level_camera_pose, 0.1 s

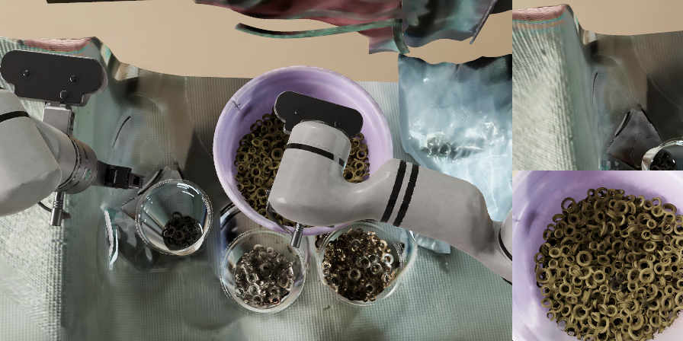R 62 921 223, 3 99 10, 96 -1 -28, 22. L -187 811 244, 3 98 21, 99 0 -13, 64. Camera 1063, 0 95 30, 100 0 0
R516730306503599510596499472022 L453703311503598521599500487064

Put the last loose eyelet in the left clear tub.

R519734310503600508595500468022 L453703311502598521599500487064
